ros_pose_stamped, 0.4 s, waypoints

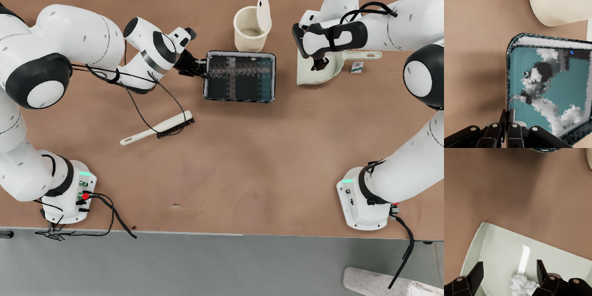R 469 -345 82, -2 2 -100, 95 31 -1, 70. L 394 51 86, -1 -59 -81, -6 -81 59, 6. Camera -190 -8 1175, 27 -1 -96, 2 -100 1
right_pose: {position: {x: 0.4687, y: -0.3453, z: 0.0825}, orientation: {x: -0.586, y: -0.810, z: -0.003, w: 0.011}}
right_gripper: {position: 0.0703}
left_pose: {position: {x: 0.3940, y: 0.0505, z: 0.0857}, orientation: {x: 0.950, y: -0.028, z: 0.006, w: 0.311}}
left_gripper: {position: 0.0063}

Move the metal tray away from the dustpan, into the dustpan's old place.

right_pose: {position: {x: 0.4275, y: -0.2861, z: 0.0925}, orientation: {x: -0.594, y: -0.804, z: 0.001, w: -0.002}}
left_pose: {position: {x: 0.4126, y: 0.1209, z: 0.1257}, orientation: {x: 0.946, y: -0.035, z: -0.014, w: 0.322}}
left_gripper: {position: 0.0001}
